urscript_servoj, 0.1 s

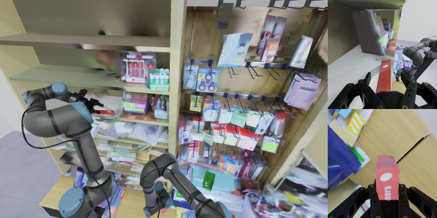R joints -41 -186 -89 8 86 179, 440 -12 58, 5 -1 -100, -76 65 -5, 48. L joints -38 -108 -76 -128 42 142, 555 453 935, 28 -83 -47, -95 -32 0, 88. Camera -254 -230 1586, 80 21 -56, 26 -97 0
servoj([-0.7153, -3.2538, -1.5460, 0.1402, 1.5080, 3.1239]) # right
rq_move(116) # right
servoj([-0.6703, -1.8877, -1.3317, -2.2380, 0.7358, 2.4703]) # left
rq_move(0) # left

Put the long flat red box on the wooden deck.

servoj([-0.7153, -3.2547, -1.5445, 0.1393, 1.5080, 3.1239]) # right
rq_move(232) # right
servoj([-0.6729, -1.8925, -1.3403, -2.2231, 0.7333, 2.4668]) # left
